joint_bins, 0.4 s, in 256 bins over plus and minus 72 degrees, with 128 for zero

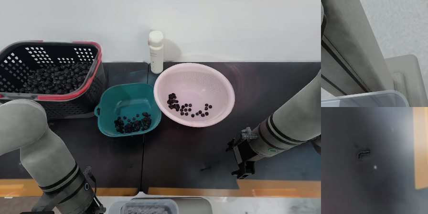R joints 35 99 -124 -110 -128 -105 338, 204 -165 77, -7 -1 -100, -100 1 7, 58. L joints -13 -96 123 99 106 102 -38, 29 170 64, -58 -25 -78, -2 95 -30, 3. Camera 127 46 499, 53 0 -85, 0 -100 0

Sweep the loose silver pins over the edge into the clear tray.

128 128 128 128 128 128 128 237 100 125 116 88 120 130 139 0
